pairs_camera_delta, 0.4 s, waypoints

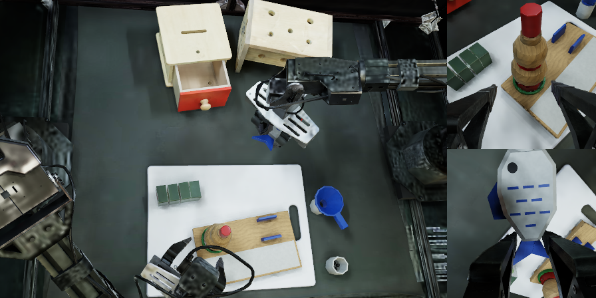R 98 -23 827, -6 42 91, 71 65 -25, 28. L -39 197 748, 37 -49 79, 82 57 -3, 62. Camera 863, 17 -32 -93

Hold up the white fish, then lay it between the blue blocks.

R: position x=-7 y=+43 z=-52 rotation rx=-7.0 ry=-16.0 rz=-19.6 grip=-15 | L: position x=-51 y=-62 z=-31 rotation rx=+5.6 ry=+15.6 rz=+19.8 grip=+1
